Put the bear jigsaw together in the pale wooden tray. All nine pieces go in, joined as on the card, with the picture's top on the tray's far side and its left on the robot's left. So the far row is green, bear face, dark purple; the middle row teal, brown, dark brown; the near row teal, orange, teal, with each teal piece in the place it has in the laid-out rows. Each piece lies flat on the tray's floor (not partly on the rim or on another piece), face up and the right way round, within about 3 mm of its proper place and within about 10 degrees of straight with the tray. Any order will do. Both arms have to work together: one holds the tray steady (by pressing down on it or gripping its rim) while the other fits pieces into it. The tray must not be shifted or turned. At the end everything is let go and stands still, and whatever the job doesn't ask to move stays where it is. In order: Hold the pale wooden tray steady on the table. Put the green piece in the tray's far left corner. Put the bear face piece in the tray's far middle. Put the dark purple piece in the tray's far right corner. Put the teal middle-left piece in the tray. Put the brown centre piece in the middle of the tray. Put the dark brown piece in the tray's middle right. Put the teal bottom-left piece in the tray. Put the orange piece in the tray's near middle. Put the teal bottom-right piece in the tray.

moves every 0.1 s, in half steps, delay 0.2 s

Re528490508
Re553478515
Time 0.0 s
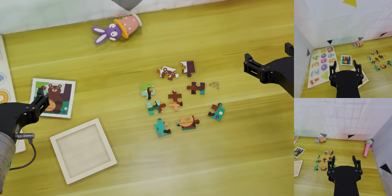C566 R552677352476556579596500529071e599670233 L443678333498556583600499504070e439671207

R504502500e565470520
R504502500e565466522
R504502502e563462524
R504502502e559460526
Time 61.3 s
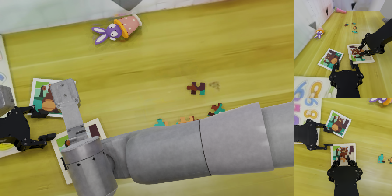C566 R466719318482590539592501540027e554634298 L448719334576557532538501408046e414648244

hold
hold
hold
hold
hold
hold
hold
hold
R500500502
R498500502
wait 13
R500500500500500500514
R500500500500500500509
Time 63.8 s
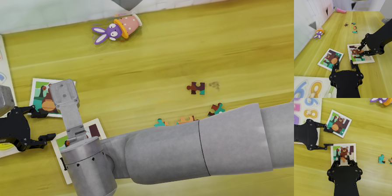C566 R466719318482590539592500540027e553634298 L448719334576557532538501408046e414648244

R500500500500500500506
hold
hold
hold
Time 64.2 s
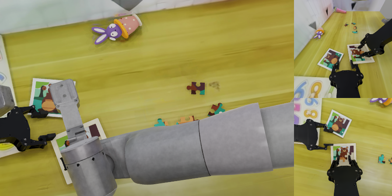C566 R466719318482590539592501540036e554633298 L448719334576557532538501408046e414648244

R500498500
R500494500
R512488507500506500500
R523484513500510500500
R548486529500514500500
R568488540500518500500
R591490556500522498500
R604492563500522498500
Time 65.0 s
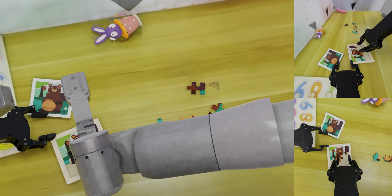C566 R474716323486590540595501532036e561632300 L448719334576557532538501408046e414648244

R612494567500522500500
R612496567500524500500
R612498565500524500500
R610500565500522500500
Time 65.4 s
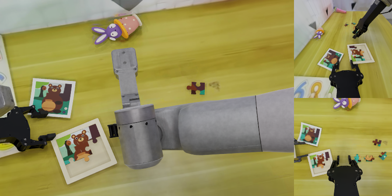C566 R495715335493591542599500517036e575630302 L448719334576557532538501408046e414648244

R612502565500524500500
R610504563502524500500
R589506552502520498500
R572508540500518498500
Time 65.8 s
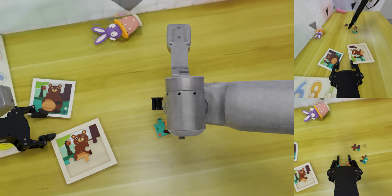C566 R516716348499591542600500502036e588628301 L448719334576557532538501408046e414648244

R541512523500514500500
R525516514500512500500
R508512502500506500500
R502504500
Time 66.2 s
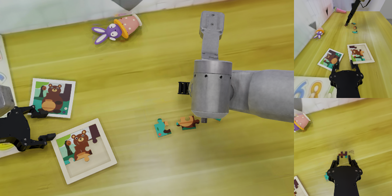C566 R526718353504590543600499491036e593627300 L448719334576557532538501408046e414648244

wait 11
R498502502
R496504502
R496506502
R498508502
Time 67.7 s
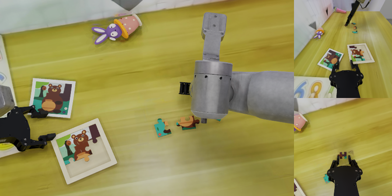C566 R526719353504590543600500491036e593628300 L448719334576557532538501408046e414648244

R500510502
R500510502
R500506500
hold
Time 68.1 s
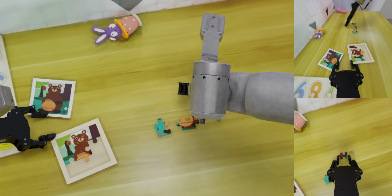C566 R525720354504590543600500490036e592629300 L448719334576557532538501408046e414648244

R500502500498502500485e502510494
R500502500498502500485e502510494
R502504498500500500490
R502504498500500500495
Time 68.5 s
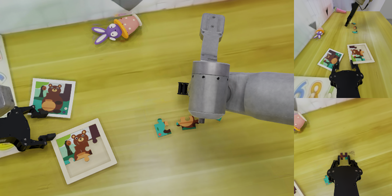C566 R525720354505591542599500489027e592630299 L448719334576557532538501408046e414648244

R502504498500500500495
R502504498498500500495
R502498498498500500505
R502492498
R502484498
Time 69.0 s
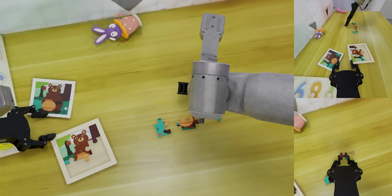C566 R525720354505590542599500490027e592630299 L448719334576557532538501408046e414648244

R500476502
R500484502
R500492502
hold
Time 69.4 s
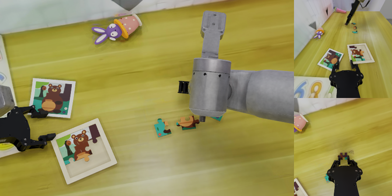C566 R525717354505591542599500490027e593629299 L448719334576557532538501408046e414648244

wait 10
R488496493500494500500
R477490487500488500500
R450490471502482500500
R428492458502480500500
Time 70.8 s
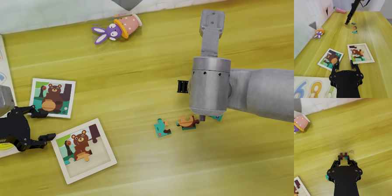C566 R524716352503591542600500493027e591629300 L448719334576557532538501408046e414648244

R404496438500476500500
R390498431500474500500
R380500426500474502500
R380504424500474502500
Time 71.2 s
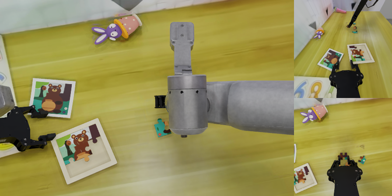C566 R507715342497590543600499509027e584630301 L448719334576557532538501408046e414648244

R382508427500474500500
R384510425498474500500e408502498
R406512438500476500500e424498495
R426508457502478500500
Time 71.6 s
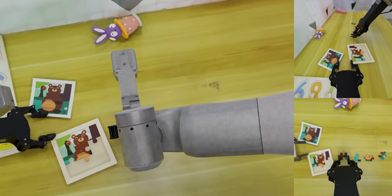C566 R484716327489591540596500527027e569632301 L448719334576557532538501408046e414648244

R455514475500484500500
R475518486500488500500
R492514496500494500500
R496506498
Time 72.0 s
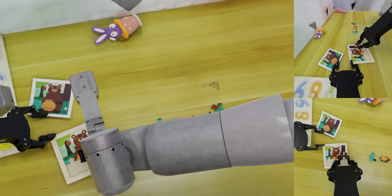C566 R473718321484591539592500538027e560632300 L448719334576557532538501408046e414648244

hold
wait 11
R496500502
R496500502
R498500500
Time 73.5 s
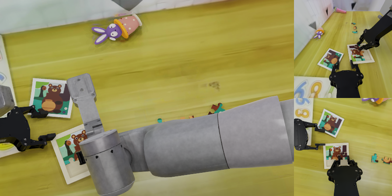C566 R473719321484591539592500539027e560633300 L448719334576557532538501408046e414648244

hold
hold
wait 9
R500500500500500500514
R500500500500500500509
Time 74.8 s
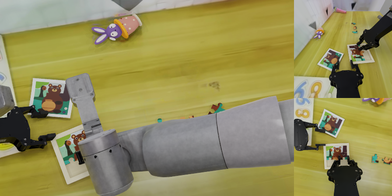C566 R473719321484591539592500539027e559633300 L448719334576557532538501408046e414648244

R500500500500500500506
hold
hold
hold
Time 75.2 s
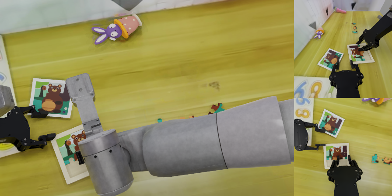C566 R473719321484591539592500539036e560632300 L448719334576557532538501408046e414648244

R500496500
R500494500
R514486503
R528478508500504500500
R557480520502508500500
R579486525502510500500
R610494533500510498500
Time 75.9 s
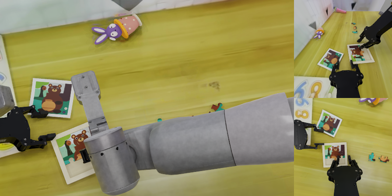C566 R477716322484591539593501537036e566631301 L448719334576557532538501408046e414648244

R626498536500510498500
R610504533502510498500
R585508523502510500500
R547516511500506500500e530486500
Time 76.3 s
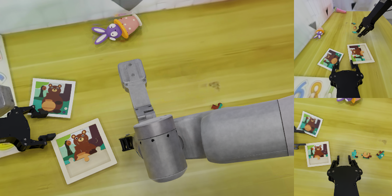C566 R501716328487591541595500530036e582628302 L448719334576557532538501408046e414648244

R530522508500506500500e510492501
R510510507
R504502504
R502500502
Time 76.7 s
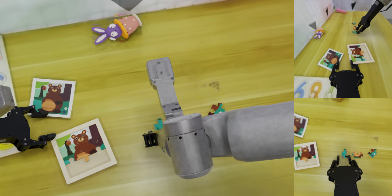C566 R506719329488591541596500527036e587627302 L448719334576557532538501408046e414648244

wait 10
R504502504
R506504506
R504506502
R502508500
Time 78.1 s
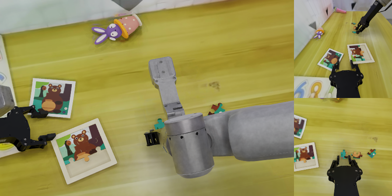C566 R506719330488590541596500527036e587627302 L448719334576557532538501408046e414648244

R500510498
R498510498
R498506496
R496502496
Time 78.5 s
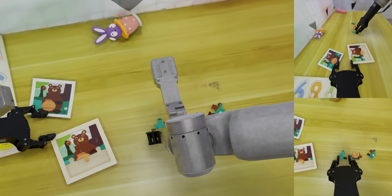C566 R507720331489590541596500527036e588627302 L448719334576557532538501408046e414648244

R498502496498500500485
R498502496498500500485
R496502496498500500490
R496502496500500500495
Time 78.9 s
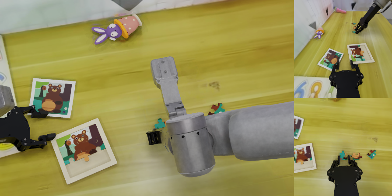C566 R507721331489590541596500527027e587627302 L448719334576557532538501408046e414648244

R496502496500500500495
R498502496498500500495
R498496494498498500505
R498490496
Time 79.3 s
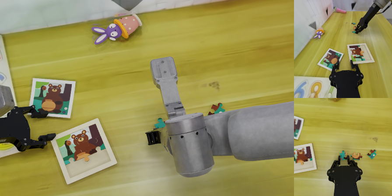C566 R507721331489590541597500526027e587627302 L448719334576557532538501408046e414648244

R498482496
R498476498
R496482500
R496492500e498488504
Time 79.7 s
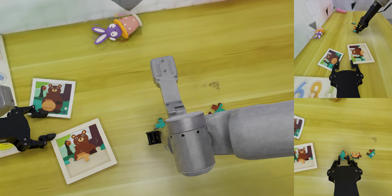C566 R507718330489591541596500527027e588626302 L448719334576557532538501408046e414648244

R498498498
R496498498
R496498496
R496498496
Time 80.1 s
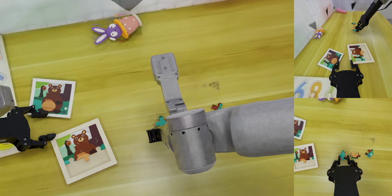C566 R507717331489591541596499527027e588625302 L448719334576557532538501408046e414648244

R496498496
R496498496
R496500496
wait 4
R486494493
R473488488500498500500
R443486476500496500500
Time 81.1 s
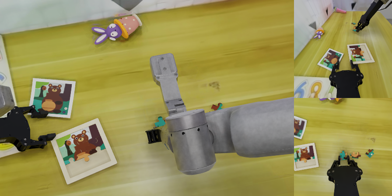C566 R506717330489591541596500527027e586625303 L448719334576557532538501408046e414648244

R422490467500494500500
R395494451500494502500
R379500442500494500500
R370504436500492500500
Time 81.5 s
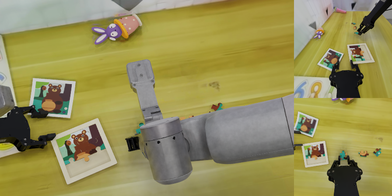C566 R492715324488591541596500529027e574627303 L448719334576557532538501408046e414648244

R370504436500492502500
R395508447500494500500
R420512459500494500500
R453518475
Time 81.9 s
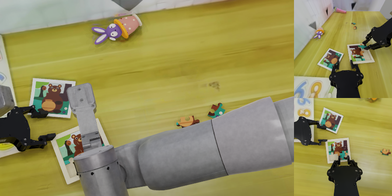C566 R468716312486590540594500534027e555631300 L448719334576557532538501408046e414648244

R475522484498496500500
R492514496e495518490
R498504500e502514494
hold
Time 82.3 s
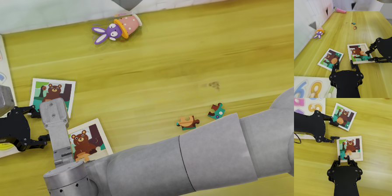C566 R461719309484591539593500537027e547633296 L448719334576557532538501408046e414648244

R504502502
R504502502
R504500502
hold
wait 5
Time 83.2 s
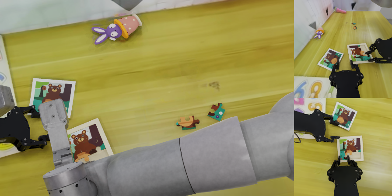C566 R462719309485591539593500536027e547635296 L448719334576557532538501408046e414648244

hold
R502502500
R502502498
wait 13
R500500500500500500514
R500500500500500500509
R500500500500500500505
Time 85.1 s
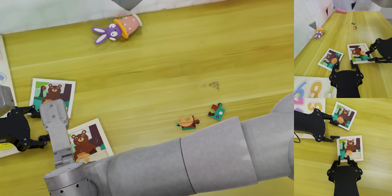C566 R462719309485591539593500536030e548635296 L448719334576557532538501408046e414648244

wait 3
R500496500
R500492500
R514486507500504500500
R525482514500506500500
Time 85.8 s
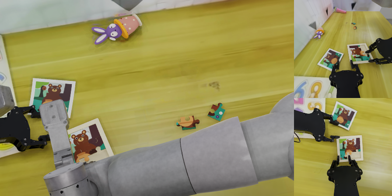C566 R462719309485591539593500537036e549635296 L448719334576557532538501408046e414648244

R552484527502508500500
R574486535500510500500
R605490551500512500500
R621492558500514500500
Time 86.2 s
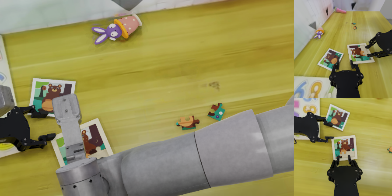C566 R474716313487591540595500531036e560633299 L448719334576557532538501408046e414648244

R628496562502516500500
R627496560502514500500
R629500558500514500500e606462503
R629502560500514500500e602460496
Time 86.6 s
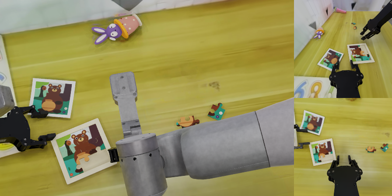C566 R496715323491591541597500523036e577629302 L448719334576557532538501408046e414648244

R605504551502514500500
R580508537500512500500
R545514521500508500500
R527516514500506500500
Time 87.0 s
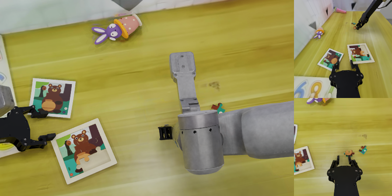C566 R517717332494591542599500514036e593625301 L448719334576557532538501408046e414648244

R510512505
R504504502
hold
hold
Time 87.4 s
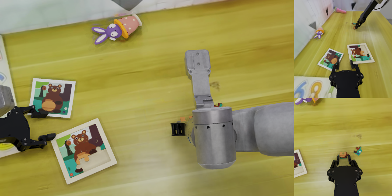C566 R520719333495591542599500511036e596625300 L448719334576557532538501408046e414648244

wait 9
R500506500
R502512498
R502512496
R502510496
R500506498
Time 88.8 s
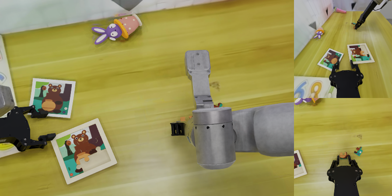C566 R520720333495591542599500511036e595625300 L448719334576557532538501408046e414648244

R500504498
R502502498500500500486
R502502498500500500486
R502502498500500498490
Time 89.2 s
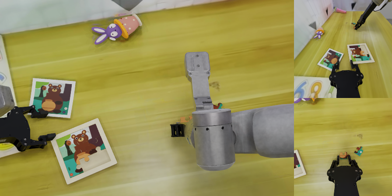C566 R520720333495591542599500511032e595626300 L448719334576557532538501408046e414648244

R502502500500500498495
R502502500500500500495
R502502498500500500495
R502496498500500500505
